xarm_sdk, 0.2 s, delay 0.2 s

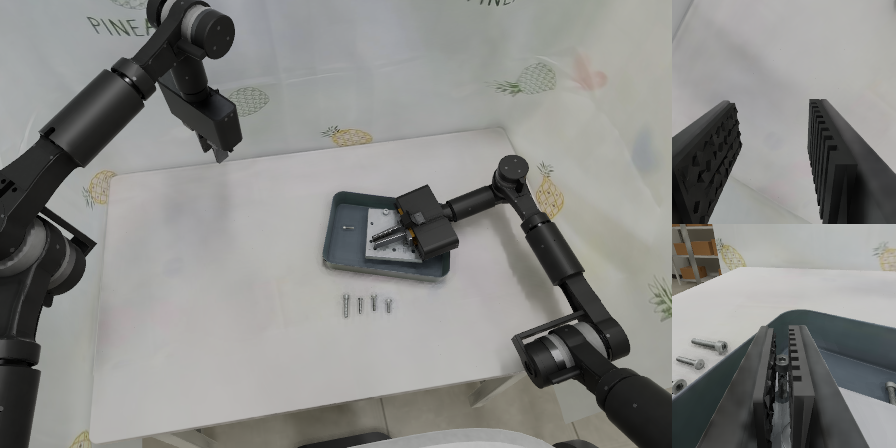R 524 -131 71, -18 97 -15, 98 18 -1, 6. L 659 159 260, 0 0 -100, -76 -65 0, 30. Camera 73 37 943, 50 -9 -86, -17 -99 0
right.set_servo_cartesian([524.4, -131.5, 70.9, -177.5, -81.6, 97.9])
right.set_gripper_position(63)
left.set_servo_cartesian([658.8, 158.9, 259.6, -180.0, 0.1, -49.5])
left.set_gripper_position(318)

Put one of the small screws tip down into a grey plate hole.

right.set_servo_cartesian([523.9, -131.3, 62.7, -179.3, -81.6, 99.6])
right.set_gripper_position(31)
left.set_servo_cartesian([659.1, 158.9, 259.4, -179.9, 0.1, -49.5])
left.set_gripper_position(311)
